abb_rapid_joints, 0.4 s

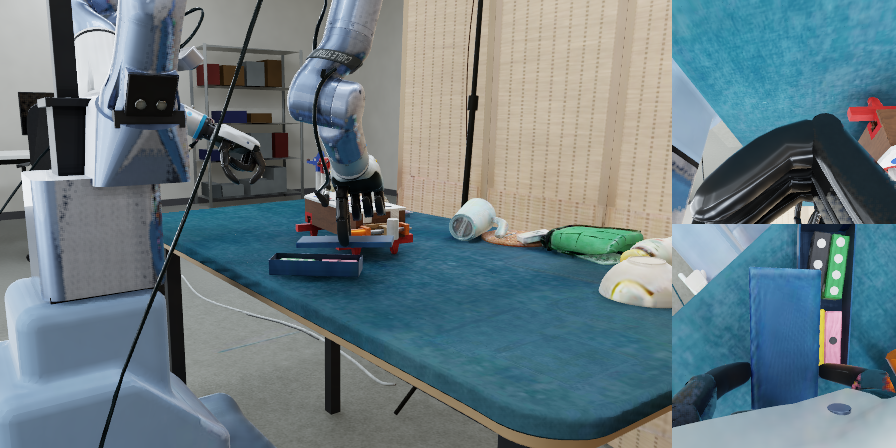R joints 61 -74 -35 -103 -76 74 -21, 291 -191 72, -18 15 -97, 63 78 0, 53, tips -8 88 125, -23 130 146, -25 79 89, -39 79 74, -58 82 68. L joints -31 -61 5 -123 62 64 23, 298 224 126, -9 -57 -82, 99 -16 0, 24, tips 3 96 120, 24 117 143, 24 77 87, 39 75 74, 56 75 66. Camera -234 -966 266, 54 82 -18, 84 -55 0
T_ROB_R: MoveAbsJ [60.5,-74.3,-35.2,-102.9,-75.9,74.0,-20.7], vmax, fine, tool0;
T_ROB_R: g_MoveTo 52.6;
T_ROB_R: Set_thumb [-8.5,88.4,124.9];
T_ROB_R: Set_index [-22.7,129.9,146.1];
T_ROB_R: Set_middle [-24.7,79.0,88.6];
T_ROB_R: Set_ring [-39.0,79.1,73.7];
T_ROB_R: Set_little [-57.6,82.2,68.1];
T_ROB_L: MoveAbsJ [-31.0,-61.2,4.9,-123.1,62.3,63.7,22.6], vmax, fine, tool0;
T_ROB_L: g_MoveTo 24.4;
T_ROB_L: Set_thumb [3.0,96.2,120.1];
T_ROB_L: Set_index [23.8,116.5,143.4];
T_ROB_L: Set_middle [24.2,77.4,86.5];
T_ROB_L: Set_ring [39.5,74.9,74.3];
T_ROB_L: Set_little [56.2,75.2,65.8];

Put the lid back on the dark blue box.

T_ROB_R: MoveAbsJ [63.8,-83.0,-28.3,-109.2,-63.6,72.9,-32.7], vmax, fine, tool0;
T_ROB_R: g_MoveTo 5.3;
T_ROB_R: Set_thumb [-8.5,88.1,125.3];
T_ROB_R: Set_index [-22.7,129.4,146.1];
T_ROB_L: g_MoveTo 30.8;
T_ROB_L: Set_thumb [2.8,96.7,119.4];
T_ROB_L: Set_index [23.8,115.8,143.1];
T_ROB_L: Set_middle [24.2,77.4,86.4];
